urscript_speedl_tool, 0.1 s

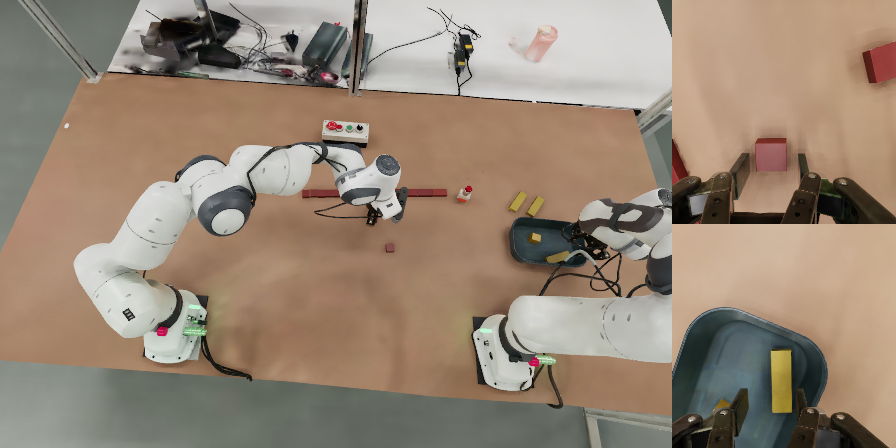R 810 1082 379, 0 100 0, 29 0 -96, 48. L 148 1161 518, -2 100 -1, -27 -1 -96, 48. Camera 1178, 1 92 39, 100 -2 0

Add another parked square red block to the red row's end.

speedl(in_tool([0.000, 0.000, 0.000, 0.00, 0.00, 0.00]), a=5) # right
rq_move(117) # right
speedl(in_tool([0.000, 0.000, 0.000, 0.00, 0.00, 0.00]), a=5) # left
rq_move(117) # left
